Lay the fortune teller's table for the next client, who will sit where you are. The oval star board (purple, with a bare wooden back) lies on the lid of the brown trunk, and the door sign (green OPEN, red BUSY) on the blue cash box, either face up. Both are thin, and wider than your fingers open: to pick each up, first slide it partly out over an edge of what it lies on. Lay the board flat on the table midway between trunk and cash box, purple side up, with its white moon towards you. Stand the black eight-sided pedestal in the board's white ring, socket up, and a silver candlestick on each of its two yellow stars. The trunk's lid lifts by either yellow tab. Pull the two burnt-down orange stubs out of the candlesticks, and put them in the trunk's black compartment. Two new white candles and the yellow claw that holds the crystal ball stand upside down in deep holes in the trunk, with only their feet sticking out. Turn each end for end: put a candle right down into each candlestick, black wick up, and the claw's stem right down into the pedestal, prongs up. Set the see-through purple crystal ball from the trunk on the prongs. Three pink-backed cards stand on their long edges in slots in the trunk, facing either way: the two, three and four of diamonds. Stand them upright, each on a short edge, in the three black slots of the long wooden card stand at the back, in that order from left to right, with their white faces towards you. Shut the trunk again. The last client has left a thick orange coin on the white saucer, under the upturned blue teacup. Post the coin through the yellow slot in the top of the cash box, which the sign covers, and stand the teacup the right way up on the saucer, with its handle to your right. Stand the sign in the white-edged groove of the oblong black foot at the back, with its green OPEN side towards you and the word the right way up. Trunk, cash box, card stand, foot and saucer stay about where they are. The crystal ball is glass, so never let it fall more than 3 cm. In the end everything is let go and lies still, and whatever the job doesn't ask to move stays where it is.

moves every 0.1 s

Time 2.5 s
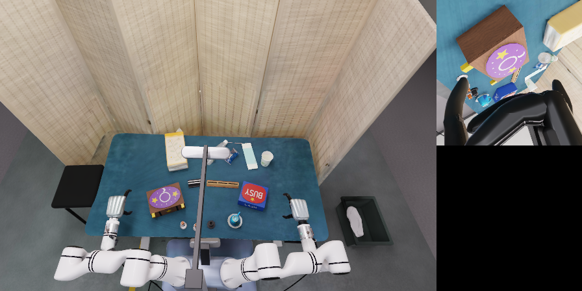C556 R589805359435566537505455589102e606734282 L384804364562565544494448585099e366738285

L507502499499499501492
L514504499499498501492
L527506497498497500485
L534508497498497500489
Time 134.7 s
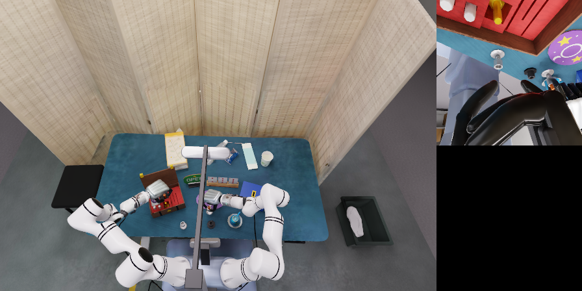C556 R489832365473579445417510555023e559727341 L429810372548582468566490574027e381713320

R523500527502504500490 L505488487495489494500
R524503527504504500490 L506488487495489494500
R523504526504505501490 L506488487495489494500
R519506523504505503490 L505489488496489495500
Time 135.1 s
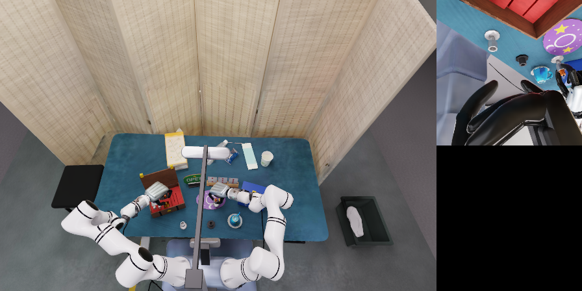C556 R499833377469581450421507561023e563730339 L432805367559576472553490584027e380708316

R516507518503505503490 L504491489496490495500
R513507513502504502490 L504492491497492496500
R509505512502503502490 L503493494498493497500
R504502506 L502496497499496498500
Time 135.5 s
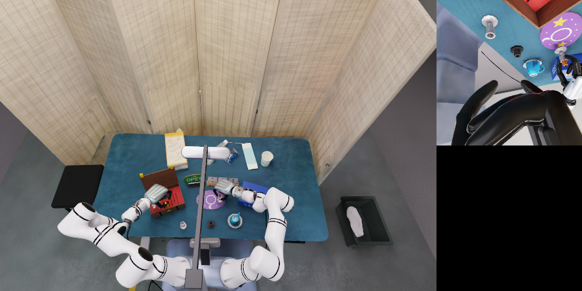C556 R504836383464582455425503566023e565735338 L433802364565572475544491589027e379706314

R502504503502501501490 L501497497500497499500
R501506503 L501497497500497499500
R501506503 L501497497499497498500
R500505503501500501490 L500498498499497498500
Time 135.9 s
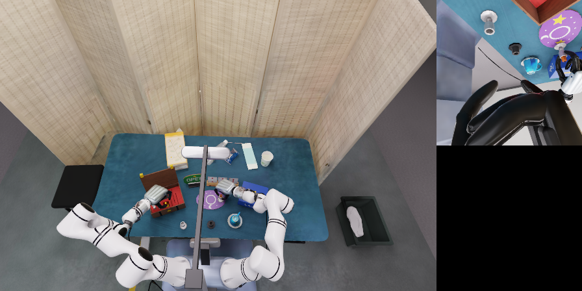C556 R505838385463582457426502567023e565738338 L434801363567571477540491591027e379706313

R501505502501501501490 L500498498
R500503500
R498503500
R497504501
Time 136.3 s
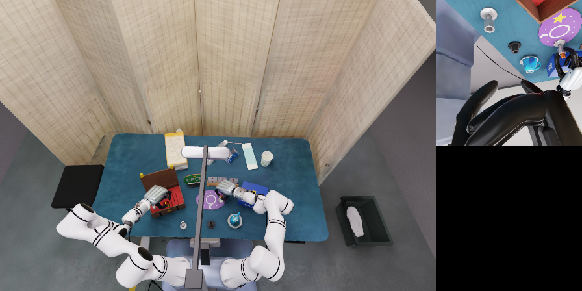C556 R506841385462582457427502568023e565740338 L434801362568570478539491591027e378706313

R497503500
R498501499
R499500498
R499500498
R499500498
R499500498
R499500498
hold
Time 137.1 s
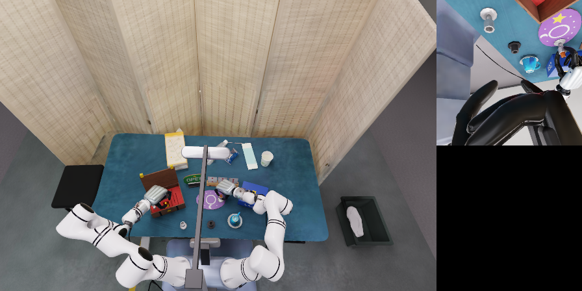C556 R505841385462582458427501568023e565741338 L434800362568570478539491592028e378706313

hold
hold
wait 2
R500500500500500500531
R500500500500500500531
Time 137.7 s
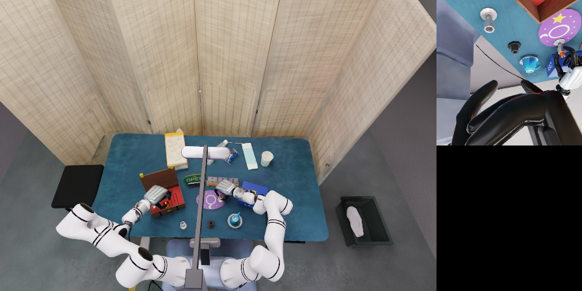C556 R505841385462582457426501568032e565741338 L434800362568570478539491592028e378706313

R500500500500500500518
R500500501500500500505
hold
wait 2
R500496501 L507504498500502501505
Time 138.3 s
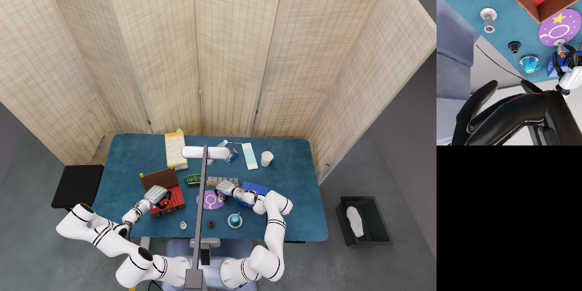C556 R505841385462582457426501568041e565740338 L434801362567571478539491591028e378707313

R500493501 L514508496501504503505
R499488501 L526513493501508503508
R499485501 L533516492500510503507
R499484501 L533517492500510503505
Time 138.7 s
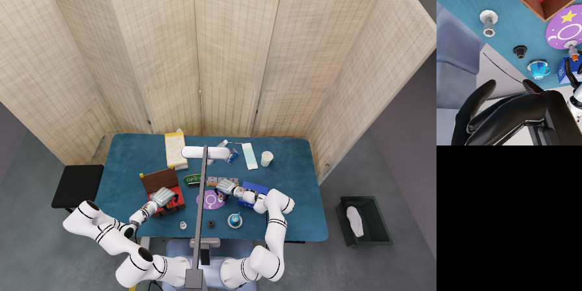C556 R506837385462582457426501568041e566736338 L443806360560575473549492587032e380712318

R499485501 L532517491500510503508
R498485501 L533518490501510504508
R498484502 L534518491501511504506
R499489502 L524512493500507501500
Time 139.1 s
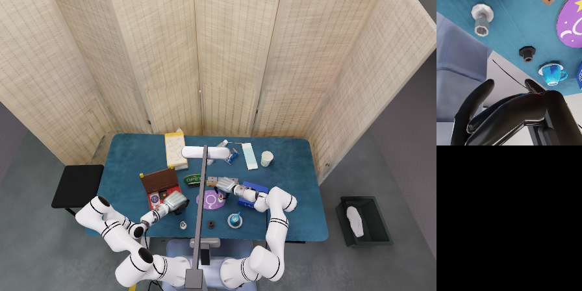C556 R505831385462582457426501568041e567732338 L455813357552578466561494579037e385719325

R499493501 L523512494501507502507
R499494500 L527516493501509503507
R499493501 L535518490501511503506
R499495501 L523512493501508502500
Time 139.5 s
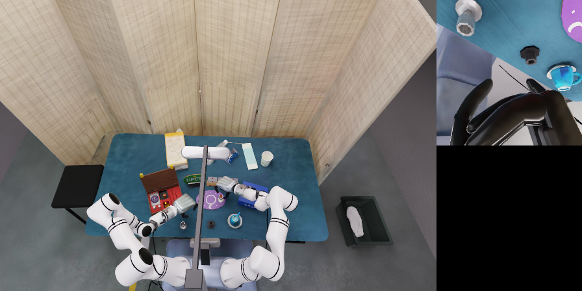C556 R506830385462582457426501568041e567730338 L464819354544581462570496571041e391726331

R499497500 L524512493500508501506
R498498500 L527516493502510503505
R498499501 L534519489502512503500
R498499500 L523512492500507502500
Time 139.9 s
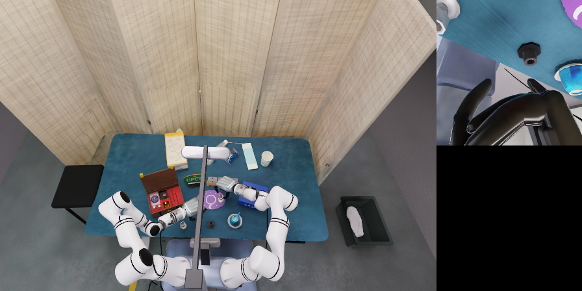C556 R505829385462582457426501568041e567729338 L474825352536584459578497562043e399731336

L522512494501507502500
L527516494502509502500
L531517490501511502500
L522512493501508501500
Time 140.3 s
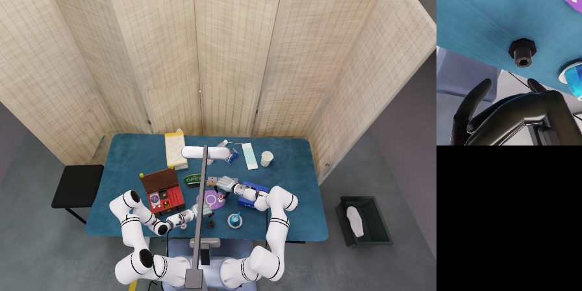C556 R505829385462582457426501568041e567729338 L483831350529585457585498553043e406736339

L516511495501506501500
L513513496501504501500
L512512496501504501500
L510509496500504501500
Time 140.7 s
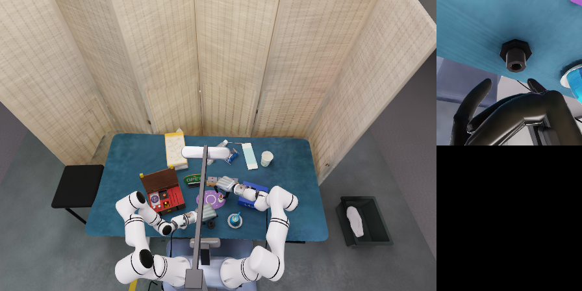C556 R505829385462582457426501568041e567729338 L488835349525586456588499548043e411740340

L509507497500503500500
L508506498501503500500
L505504498
L503504498
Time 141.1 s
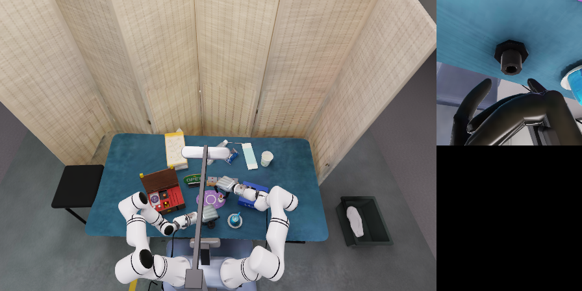C556 R505829385462582457426501568041e567729338 L490837348524587456589499546043e412742340

L503506499
L503508499
L501506498
L500504498
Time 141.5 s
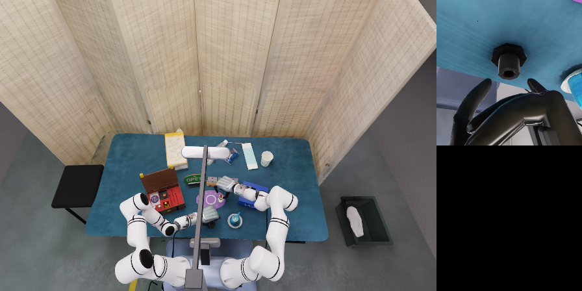C556 R505829385462582457426501568041e567729338 L491839348524587456589499546043e413743339

hold
hold
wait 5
L500502500
L501505499
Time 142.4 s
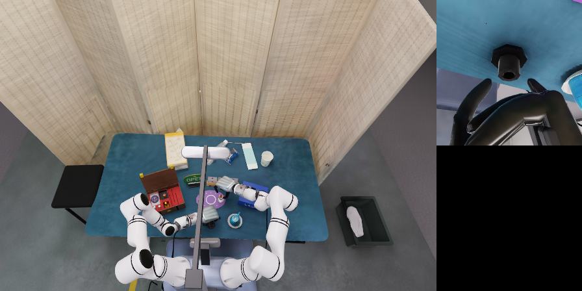C556 R505829385462582457426501568041e567729338 L491840348523587456589499545043e413744339

L501508499
L500508499
L500508500
L500507500
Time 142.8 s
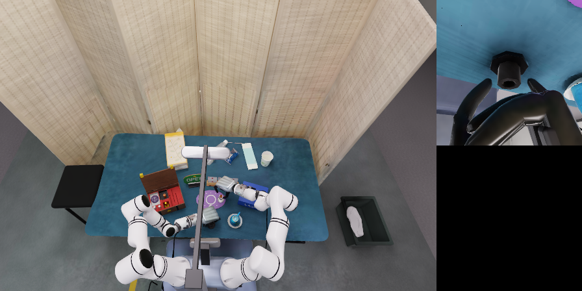C556 R505829385462582457426501568041e567729338 L491843348523587456589499545043e414747338

L500507500
L500507500
L500504499500501500465
L500502499500501500465
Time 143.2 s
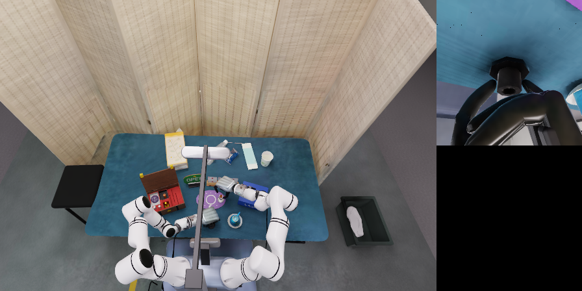C556 R505829385462582457426501568041e567729338 L491845347523587456589499545029e414748338

L500500501500500500484
L500500501500500501490
L500500500500500501490
L500500500500500500490
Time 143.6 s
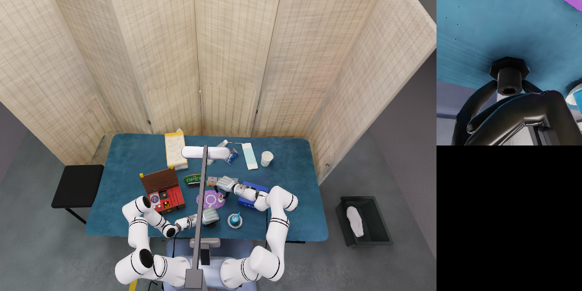C556 R505829385462582457426501568041e567729338 L491845348523587456589499545027e414748338

hold
hold
hold
hold
R505496497500502500500 L500496500
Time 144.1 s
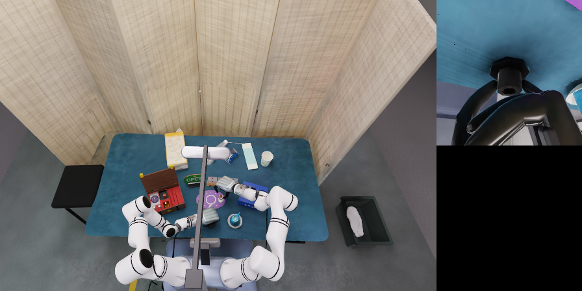C556 R505829385462582457426501568041e568728337 L491845347523587456589499545027e414748338

R509492495500505499500 L500493500
R518483490499510499500 L501485507501499498490
R525475485498514499500 L502478514502498496490
R528474484498515501500 L502479526503496495490
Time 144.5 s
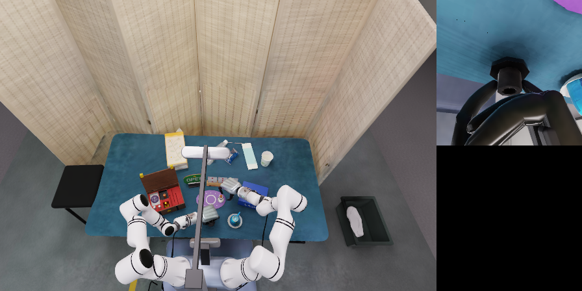C556 R512821379459583462435503576041e574720334 L491840350526586457588497547027e412745339

R526475487499513502500 L502483534503494494490
R524480488500510502500 L501488534503494495490
R522481489500508503500 L500493535502494497490
R522481488500507505500 L500496536501494498490
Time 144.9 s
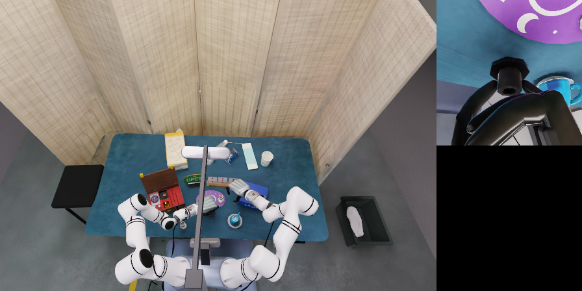C556 R521813374451580467446501584041e580712327 L490837364535585461583491554027e411744339

R523480488501507506500 L501497539502494499490
R517488491501504503500 L502497526502497500490
R516489491500503504500 L503501523500497502490
R515486490500503507500 L503504525498496503490
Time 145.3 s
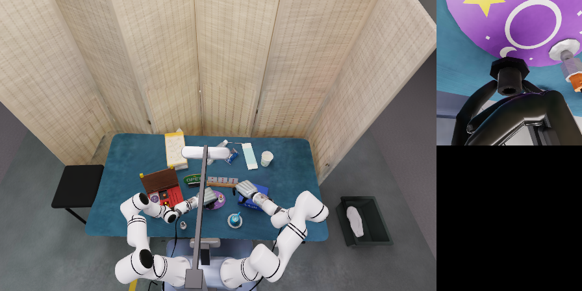C556 R527806370443576470451497587041e586708321 L490837375535586463580493559027e414743339

R517486491501503506500 L503503528498496503490
R513489492501502505500 L503503522499497503490
R508495495 L502501512
R507497496500501501500 L503503507500499500490
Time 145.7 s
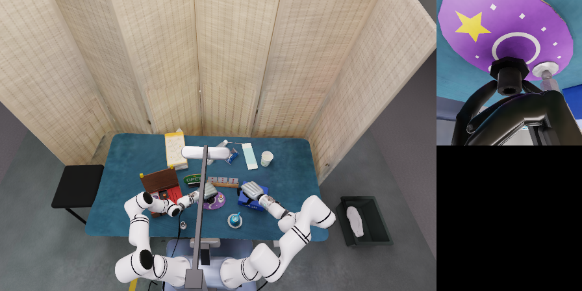C556 R532803367438573472453493588042e589707316 L490839382534587463578497563027e418743340

R506496497500501502500 L503506507499499501490
R506496497500501502500 L503506507
R505497497500500502500 L503504506500499501490
R506497498 L503504506
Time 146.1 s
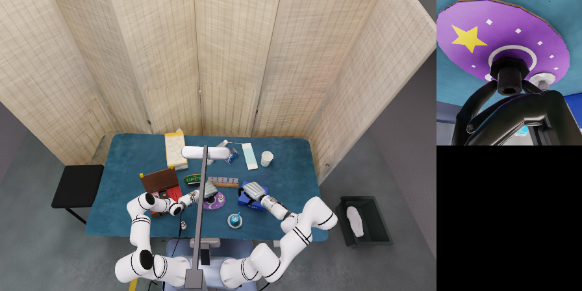C556 R533801366435571472454492588042e590706314 L490842385533587462577499564027e419745340

R505499499500501501500 L503503504
R503500500 L503504502
R502500500 L502505501
L502504500
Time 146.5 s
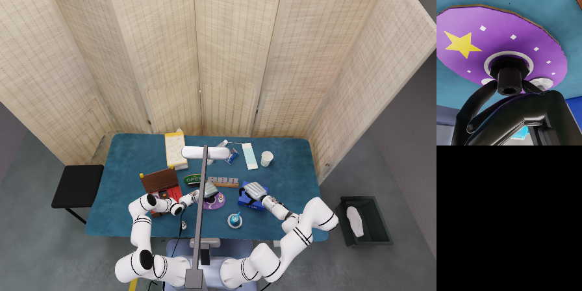C556 R534800366435571473454492589042e590706313 L490844386532587463577499564027e421747340

L501502500
hold
hold
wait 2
L500500500500500500528
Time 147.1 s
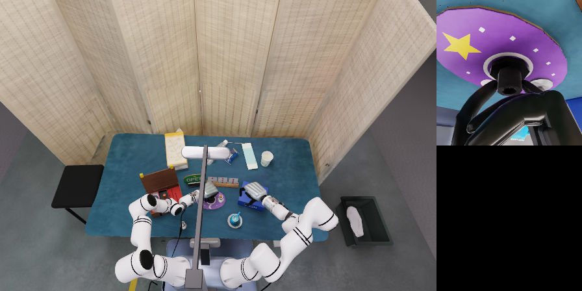C556 R534801366434571473455492589042e591706313 L491844386533587463577499564028e421747340

L500500500499500500528
L500500500499500500517
L500499501500500500505
hold
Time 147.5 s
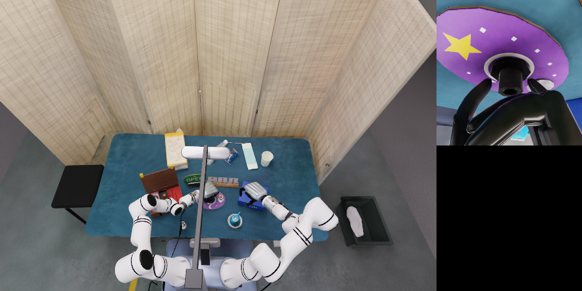C556 R534801366434571473455492589042e591706313 L490844385533587462577499564043e421747340

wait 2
L500494500
L500489500
L502480501502501500494
L504473501504501500494
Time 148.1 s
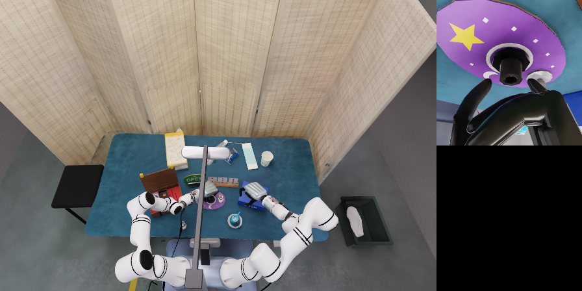C556 R534801366434571473455492589042e591706313 L490839385532588464577498564043e420743341

L508474501508503501495
L510479500512505501500
L512486498514507503500
L513489498516507505500
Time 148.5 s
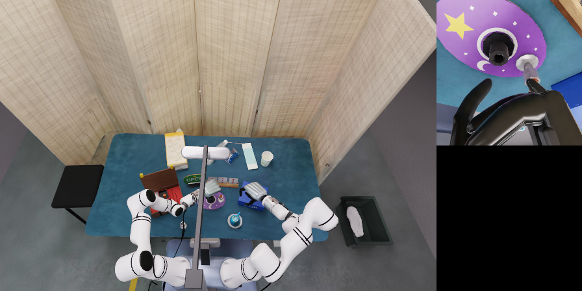C556 R534801366434571473455492589042e591706313 L494831387525594479582491556041e422738342

L516490498515507507493
L517492496513508509493
L517492497512508511500
L516493497511508513500
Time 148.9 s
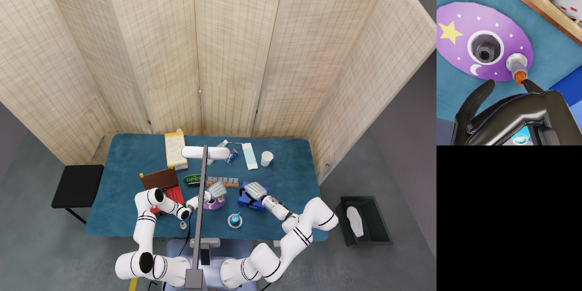C556 R534801366434571473455492589042e591706313 L500827387509600496589494545034e431735343

L516495497508508514500
L515497497506507514500
L509499498503504509500
L506504498501503506500
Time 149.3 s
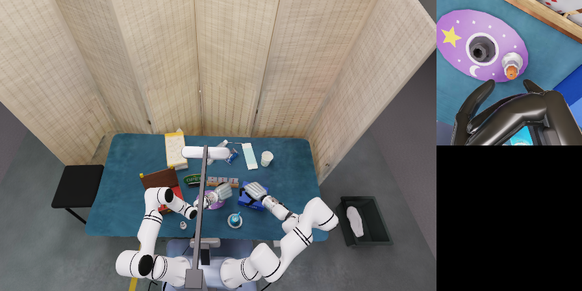C556 R534801366434571473455492589042e591706313 L505826386493600504592505538034e441730342

L502508500501502506500
L504508498501503505500
L503505498501502503500
L502506499
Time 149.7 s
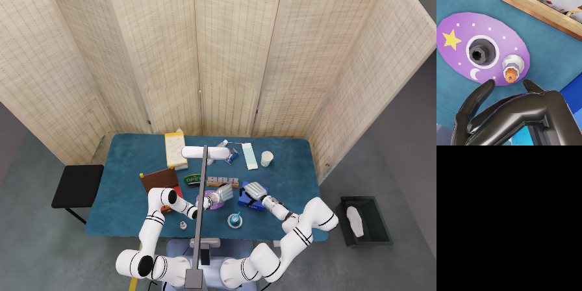C556 R534801366434571473455492589042e591706313 L506828386488599505593510536034e445730341

L501507500
L500508500500500501500
L499505499
L499503499
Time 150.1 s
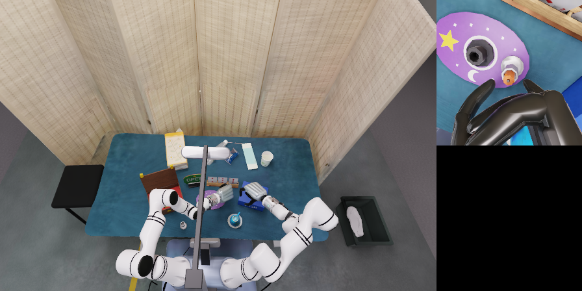C556 R534801366434571473455492589042e591706313 L506830386487599505593510536034e445732341

hold
hold
L499504499
L499506498
L499508498
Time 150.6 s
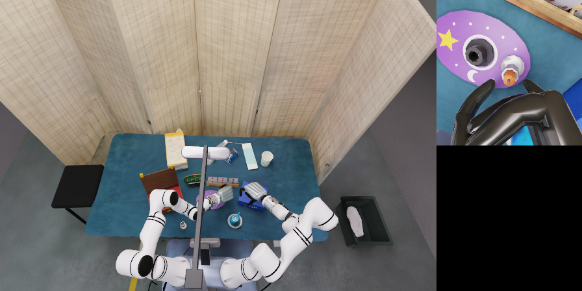C556 R534801366434571473455492589042e591706313 L506832386487599505593511535034e446733341

L499509499
L499509499
L499508499
L499507500
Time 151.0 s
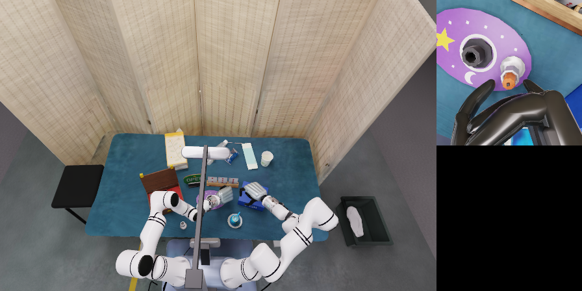C556 R534801366434571473455492589042e591706313 L506835385487599505593510535034e446736341

L499508500
L499505500500500501469
L499503499500500501469
L500500500500500500492
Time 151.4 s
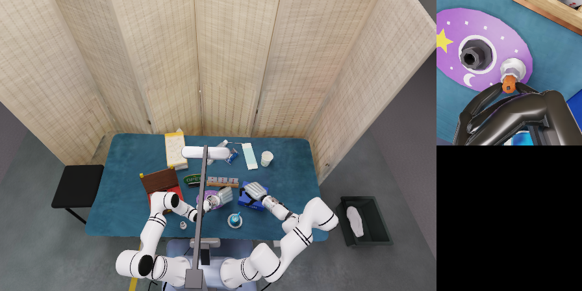C556 R534801366434571473455492589042e591706313 L505836385486599505593511536013e446737340

L500500500500500500492
L500501500500500500492
hold
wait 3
L500498499
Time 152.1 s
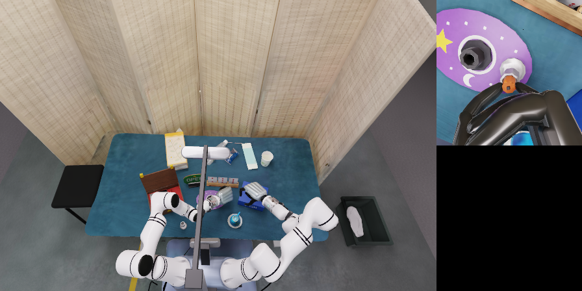C556 R534801366434571473455492589042e591706313 L506836385486599506593511536013e446737340

L500496499
L500491500
L500485501
L496479502
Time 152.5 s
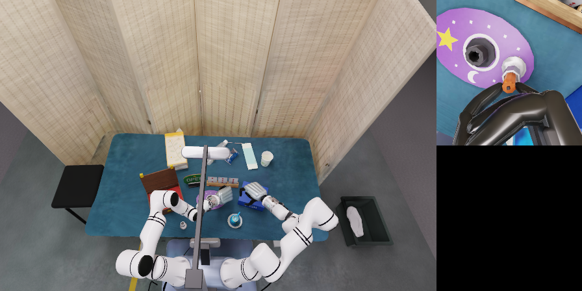C556 R534801366434571473455492589042e591706313 L505833385486599505593512535013e445733341

L492474503
L480476505500501500492
L471480505
L469487505501501500492
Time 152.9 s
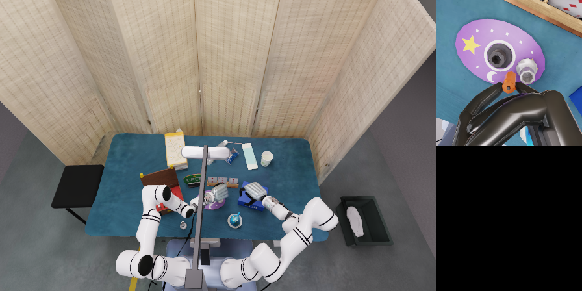C556 R534801366434571473455492589042e591706313 L497825386486599505593511534013e438725343

L469491505
L466492505500501500492
L461493506
L474495505
